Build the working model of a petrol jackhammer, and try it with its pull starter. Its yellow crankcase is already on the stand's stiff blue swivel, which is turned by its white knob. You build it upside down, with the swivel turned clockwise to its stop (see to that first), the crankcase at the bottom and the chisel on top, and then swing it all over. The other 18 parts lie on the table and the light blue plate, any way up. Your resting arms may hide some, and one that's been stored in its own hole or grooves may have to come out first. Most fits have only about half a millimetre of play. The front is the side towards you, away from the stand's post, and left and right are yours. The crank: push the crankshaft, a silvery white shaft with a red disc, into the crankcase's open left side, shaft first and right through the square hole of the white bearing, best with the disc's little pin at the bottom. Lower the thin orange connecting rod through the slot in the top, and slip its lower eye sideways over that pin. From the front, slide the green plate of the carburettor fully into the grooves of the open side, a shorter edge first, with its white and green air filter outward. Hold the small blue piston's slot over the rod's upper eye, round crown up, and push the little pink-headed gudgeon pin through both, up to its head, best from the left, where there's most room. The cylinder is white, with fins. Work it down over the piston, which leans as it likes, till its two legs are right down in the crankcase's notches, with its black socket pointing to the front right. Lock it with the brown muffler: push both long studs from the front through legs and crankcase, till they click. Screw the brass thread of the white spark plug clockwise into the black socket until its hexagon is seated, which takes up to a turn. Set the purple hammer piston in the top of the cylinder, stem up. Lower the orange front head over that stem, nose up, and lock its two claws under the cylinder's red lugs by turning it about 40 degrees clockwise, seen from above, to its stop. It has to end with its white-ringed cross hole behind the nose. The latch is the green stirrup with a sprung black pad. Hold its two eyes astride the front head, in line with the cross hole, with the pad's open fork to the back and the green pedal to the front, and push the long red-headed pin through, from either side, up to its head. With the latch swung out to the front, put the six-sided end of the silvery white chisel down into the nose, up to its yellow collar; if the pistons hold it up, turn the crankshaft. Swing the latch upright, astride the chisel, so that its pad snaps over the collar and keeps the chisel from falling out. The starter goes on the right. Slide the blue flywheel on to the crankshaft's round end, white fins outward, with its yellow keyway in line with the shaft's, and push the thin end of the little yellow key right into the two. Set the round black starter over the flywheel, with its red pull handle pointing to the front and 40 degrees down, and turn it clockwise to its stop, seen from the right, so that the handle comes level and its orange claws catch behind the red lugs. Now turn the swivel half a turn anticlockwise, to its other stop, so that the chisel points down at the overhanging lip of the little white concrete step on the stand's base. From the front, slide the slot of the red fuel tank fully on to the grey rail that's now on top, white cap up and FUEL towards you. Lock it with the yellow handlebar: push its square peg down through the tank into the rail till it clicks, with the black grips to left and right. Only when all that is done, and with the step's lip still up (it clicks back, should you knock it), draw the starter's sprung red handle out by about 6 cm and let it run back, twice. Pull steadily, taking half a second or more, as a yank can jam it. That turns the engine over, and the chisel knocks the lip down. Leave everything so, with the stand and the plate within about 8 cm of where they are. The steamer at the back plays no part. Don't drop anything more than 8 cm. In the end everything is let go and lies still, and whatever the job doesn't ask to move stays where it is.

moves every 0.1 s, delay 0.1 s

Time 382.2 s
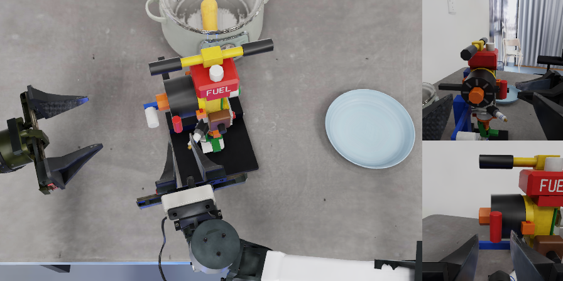C566 R488654318476499597597501524030 L457640321594498535535498406080

R505500481
R505500485
R504500488
R502500492
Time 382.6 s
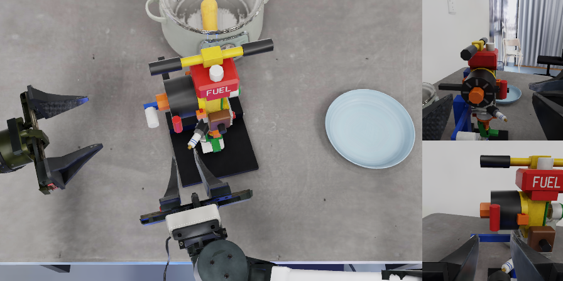C566 R490654312476499597597501524030 L457640321594498535535498406080

R502500494
R502501494
R503500493
R503500492
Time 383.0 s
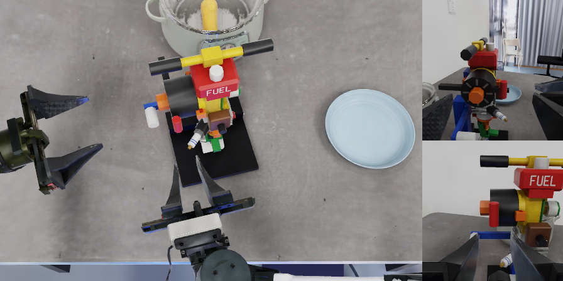C566 R490654309476499597597501524030 L457640321594498535535498406080

R502500493
R501500496
hold
hold
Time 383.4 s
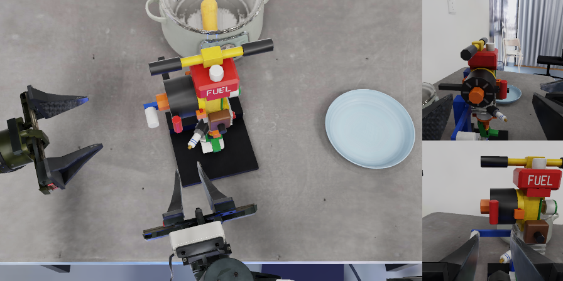C566 R491653307476499597597501524030 L457640321594498535535498406080

hold
hold
hold
hold
hold
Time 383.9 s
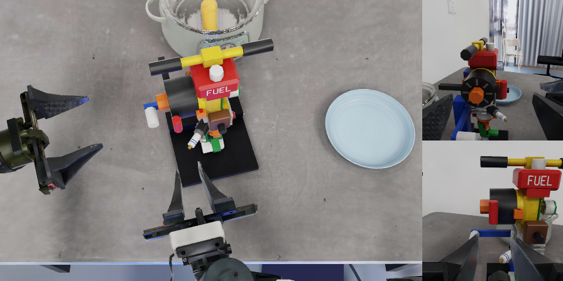C566 R491653307476499597597501524030 L457640321594498535535498406080

hold
hold
hold
hold
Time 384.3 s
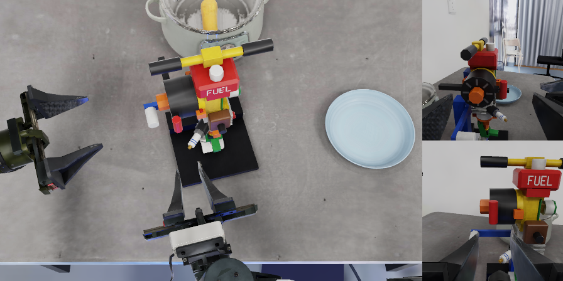C566 R491653307476499597597501524030 L457640321594498535535498406080

hold
hold
hold
hold
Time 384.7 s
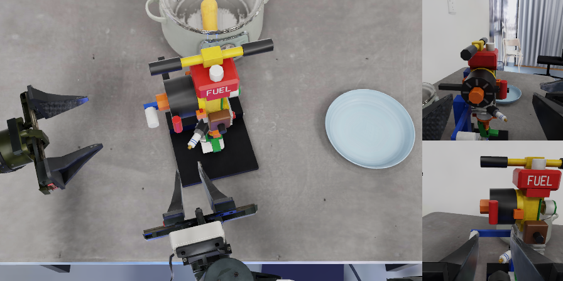C566 R491653307476499597597501524030 L457640321594498535535498406080

done
